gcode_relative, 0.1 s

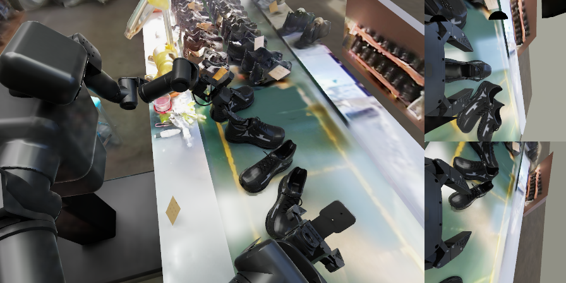R 622 -356 233, 64 20 -74, 30 -95 0, 107. L 602 182 139, 76 -30 -58, -37 -93 0, 108. Camera 303 -427 864, 13 56 -82, 97 -22 0

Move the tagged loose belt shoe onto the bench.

T1 G91 G1 X0.0 Y0.0 Z0.0 A0.0 B0.0 C0.0 S107.8
T2 G91 G1 X3.6 Y-2.0 Z-11.1 A0.0 B0.1 C0.0 S107.8
